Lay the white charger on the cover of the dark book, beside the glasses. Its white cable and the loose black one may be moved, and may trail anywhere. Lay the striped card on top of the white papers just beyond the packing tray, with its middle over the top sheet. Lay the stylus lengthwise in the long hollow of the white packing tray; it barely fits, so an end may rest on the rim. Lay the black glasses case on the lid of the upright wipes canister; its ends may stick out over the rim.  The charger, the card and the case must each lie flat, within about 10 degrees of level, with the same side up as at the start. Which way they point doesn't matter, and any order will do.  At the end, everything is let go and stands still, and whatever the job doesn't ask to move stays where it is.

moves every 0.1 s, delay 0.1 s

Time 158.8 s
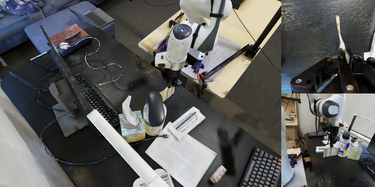C558 R545699384499600498565499424008e585555462

R531493462502496499492
R531495461502495499492
R530499459503495499492
R529502456503495499492
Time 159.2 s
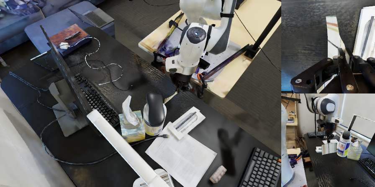C558 R555696375499600497568499427008e586555461

R528505455503495499492
R526507452503495499492
R525509450504495499492
R523509449504495499492
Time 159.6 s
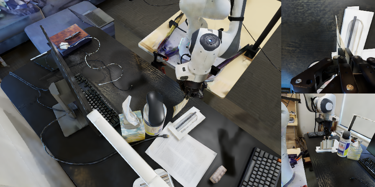C558 R565695362499600496572498431008e585556454

R521510447504496499492
R518511446504497499492
R516512446504497500492
R514513445504498500492
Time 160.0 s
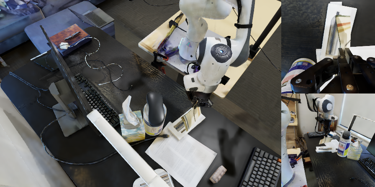C558 R572695349500600496574498433007e584558444

R513514444504499500492
R513515443504499500492
R511515443504499500492
R511516442504499500492
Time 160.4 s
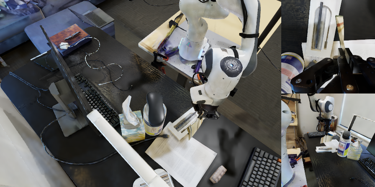C558 R576696337500600497575498434007e583561435

R510516442504499500492
R509517442504499500492
R509518441503500500492
R508518442503500500492
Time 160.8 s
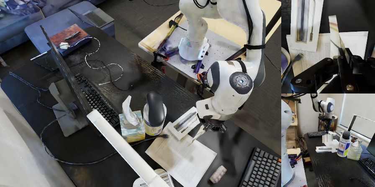C558 R581697322500600497575498434007e581567423

R508519442503500501492
R508519442504500501492
R508519442504500501492
R505522441503500501493
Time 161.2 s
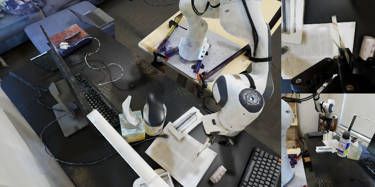C558 R584697309501600497575498434007e581573415

R502524440503499501493
R499526444503500501493
R488531455503500501493
R479535465503500502493
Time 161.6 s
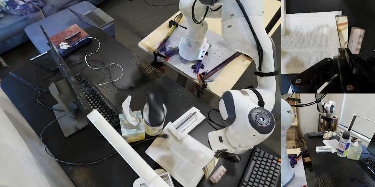C558 R587700294501600497575497434007e581583405

R467536485503500502493
R460535501503499502493
R463529509503498501493
R462528515502497500493
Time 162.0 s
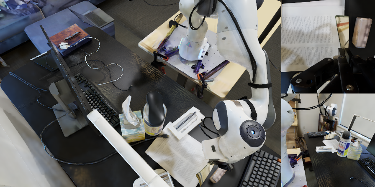C558 R579706292500600499574499432007e579588400

R463529522
R468529524
R470533527
R472535528
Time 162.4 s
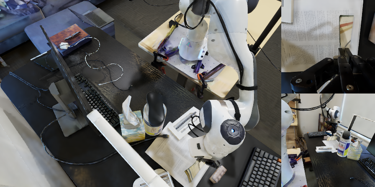C558 R570711296500600499574500432007e576588401

R476533525
R479534523
R482533519
R485532515
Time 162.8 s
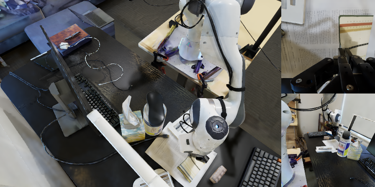C558 R564719302500600500574500432007e573588401

R487531512
R489530509
R491526506
R492525504
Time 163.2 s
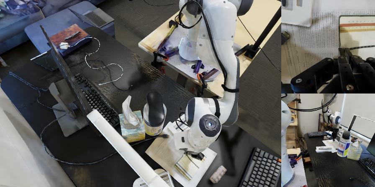C558 R561724305500600500574500432007e572589401

R493524503
R493524503
R493524503
R493525503
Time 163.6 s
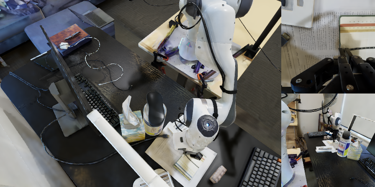C558 R560727306500600500574500432007e571590400

R493524503
R493521503
R494518502
R494516502
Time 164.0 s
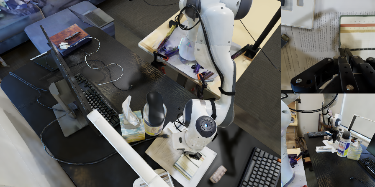C558 R560729306500600500574500432006e571591400

R494515501
R494515501
R495514501
R497510499
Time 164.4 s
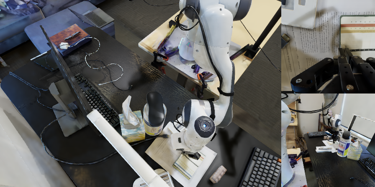C558 R559731307500600500575500434006e571592399

R499505497
R501500496
R502498496
R502498497
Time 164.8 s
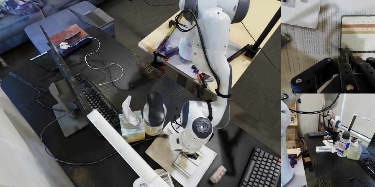C558 R558733307500600500576500435006e570594398

R501499499
hold
hold
R500500502
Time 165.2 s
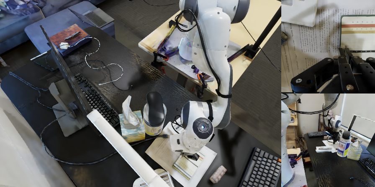C558 R558733306500600500576500435006e570594398

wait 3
R500499501500501500528
R500499501500501501528
R500499501500501501527
R500499501500501501519
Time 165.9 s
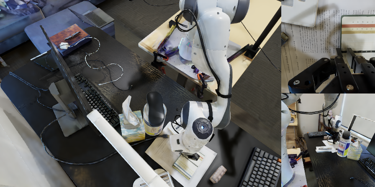C558 R558733306500600500576500435024e570594398

R500498501500501500510
R500497501
R501477501
R503458501
